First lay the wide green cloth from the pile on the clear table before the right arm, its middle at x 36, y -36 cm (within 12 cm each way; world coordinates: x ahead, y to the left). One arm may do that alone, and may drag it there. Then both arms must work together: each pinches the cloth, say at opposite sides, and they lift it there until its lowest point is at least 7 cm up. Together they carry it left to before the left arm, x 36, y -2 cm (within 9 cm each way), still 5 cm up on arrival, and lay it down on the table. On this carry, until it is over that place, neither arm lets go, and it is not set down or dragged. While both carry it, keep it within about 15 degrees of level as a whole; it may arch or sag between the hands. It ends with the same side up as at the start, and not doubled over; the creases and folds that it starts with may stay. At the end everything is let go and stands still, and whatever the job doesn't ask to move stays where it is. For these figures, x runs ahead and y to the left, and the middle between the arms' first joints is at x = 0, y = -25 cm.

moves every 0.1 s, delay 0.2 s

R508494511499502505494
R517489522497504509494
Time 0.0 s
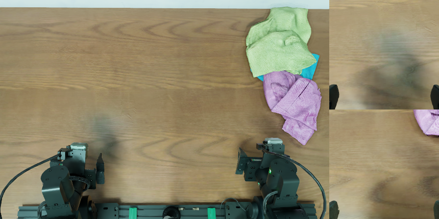C570 R567713289506560579600495496091 L438705282502561579600504494091

R512491519496501509500
R504484522498496511494
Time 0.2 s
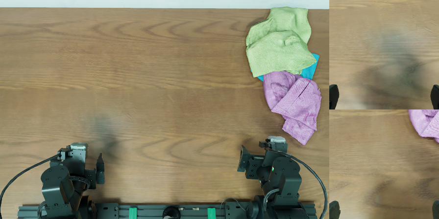C570 R571712291510561579599497489087 L438705282502561579600504494091

R507475529501496512494
R511474530501499512500
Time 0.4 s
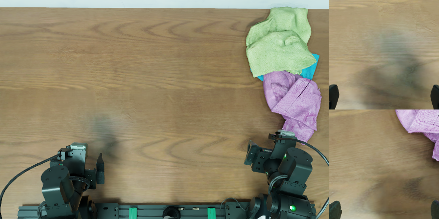C570 R574713293510566575599502484084 L438705282502561579600504494091

R512477531501499513492
R515477534501500513492
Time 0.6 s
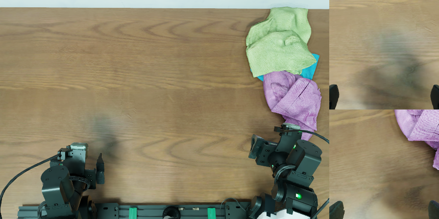C570 R577710298507567573598508483080 L438705282502561579600504494091

R519476537501502514500
R513480528502501510500
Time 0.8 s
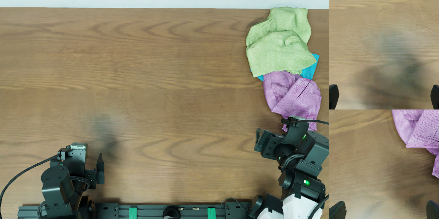C570 R579709302504569572597515481075 L438705282502561579600504494091

R514481528502502511492
R518480532502504512492
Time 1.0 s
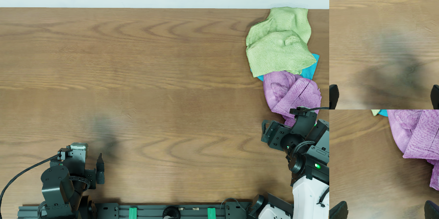C570 R582707307500572570595521478073 L438705282502561579600504494091

R524479539502506513500
R516484529502504510500
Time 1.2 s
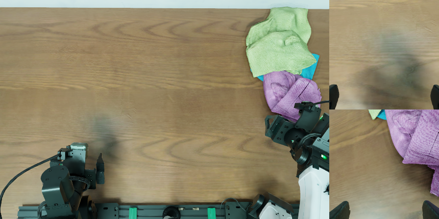C570 R585706310497573568594526476067 L438705282502561579600504494091

R517484530502504511492
R521485533501505512492
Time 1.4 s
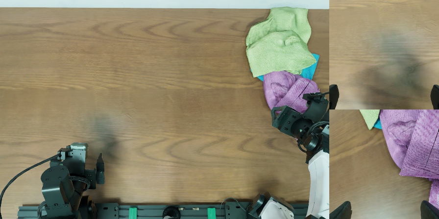C570 R588705316495574567591532472066 L438705282502561579600504494091

R526487538500506514500
R517490527500504511500
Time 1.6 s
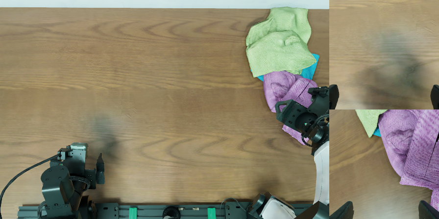C570 R591704320493574567588536470060 L438705282502561579600504494091

R517491527500505512494
R519491531500505513494
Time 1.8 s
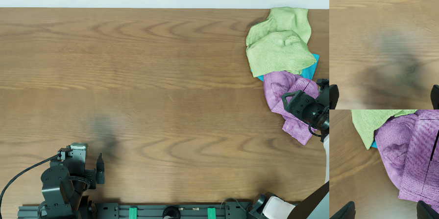C570 R595703326491574566585541466058 L438705282502561579600504494091

R526492537499506515500
R518493526500505512500
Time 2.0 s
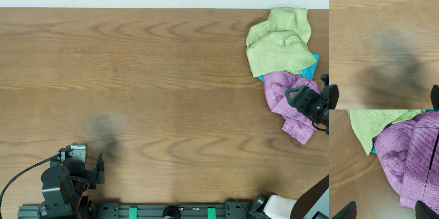C570 R598703330488575565581545463054 L438705282502561579600504494091

R518494527500505512495
R519495531500505513495
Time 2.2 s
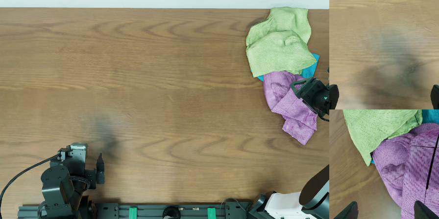C570 R602703335485575564577549459053 L438705282502561579600504494091

R525497536500506514500
R525502535499506514500
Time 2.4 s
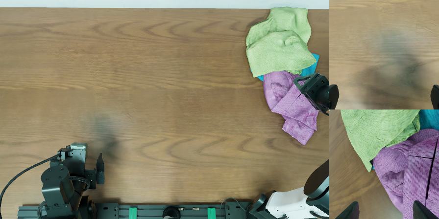C570 R604702339483575564573553457050 L438705282502561579600504494091

R525502535499506515500
R523502534499506514500
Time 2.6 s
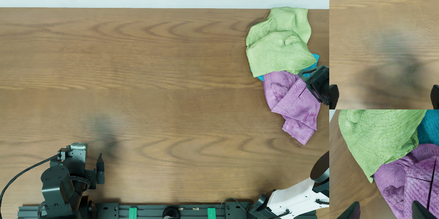C570 R609703345480575563568557453049 L438705282502561579600504494091

R523504532499506513500
R520504529499505512500
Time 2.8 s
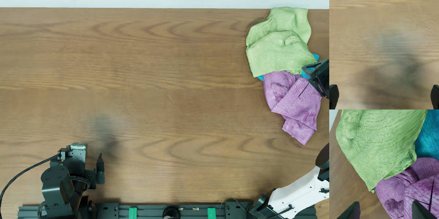C570 R613705350478575562562560450049 L438705282502561579600504494091

R519504526500504511500
R513502519501503508500
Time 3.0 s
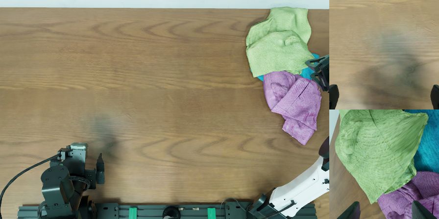C570 R616706355475575561557563447049 L438705282502561579600504494091

R511501516501503507500
R509501514501502507500
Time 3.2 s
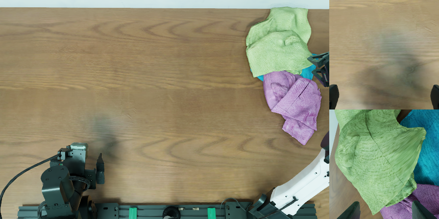C570 R619707359473574561553564445049 L438705282502561579600504494091

R510501514501502506500
R508503511500502506500
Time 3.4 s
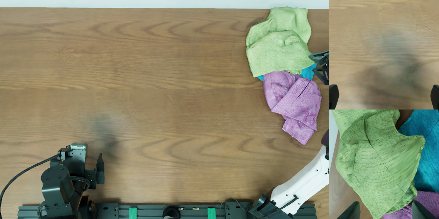C570 R620708361472574561550566444049 L438705282502561579600504494091

R507502509500501505500
R506500507501501504500
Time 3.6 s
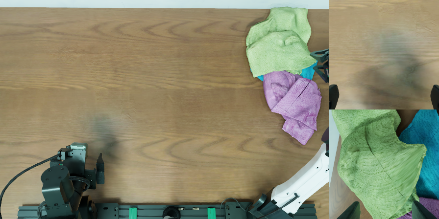C570 R622708363471574561548566443049 L438705282502561579600504494091

R506500507501501504500
R507501508501501504500
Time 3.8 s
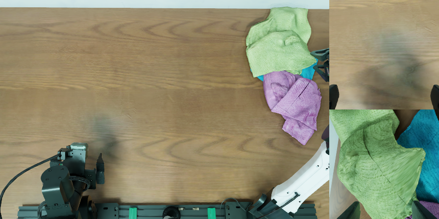C570 R622709364470574561546567442049 L438705282502561579600504494091

R507502509501501504500
R506502507501500504500
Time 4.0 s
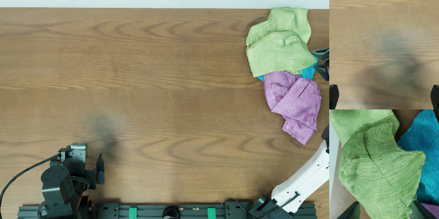C570 R623709365470573561545567441049 L438705282502561579600504494091

R504501504501500503500
R503499503
